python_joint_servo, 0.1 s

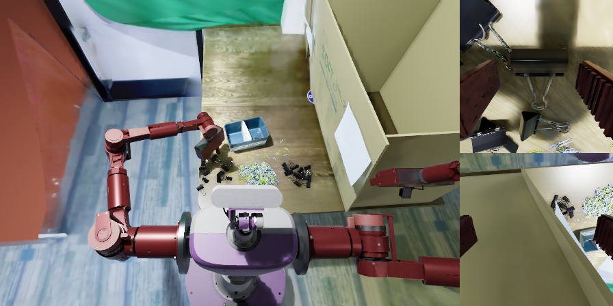R joints 109 22 -45 -115 136 114 -135, 186 -472 443, 31 5 -95, -2 100 5, 92. L joints 1 75 14 -81 -99 72 -118, 510 118 26, -8 -11 -99, 80 -60 0, 57. Camera -181 38 1262, 50 0 -87, 0 -100 0
right.servo_j([1.895, 0.378, -0.788, -2.014, 2.367, 1.986, -2.350])
right.gripper.move(0.092)
left.servo_j([0.017, 1.313, 0.253, -1.422, -1.722, 1.249, -2.060])
left.gripper.move(0.057)

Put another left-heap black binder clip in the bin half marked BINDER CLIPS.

left.servo_j([0.024, 1.314, 0.258, -1.419, -1.717, 1.241, -2.060])
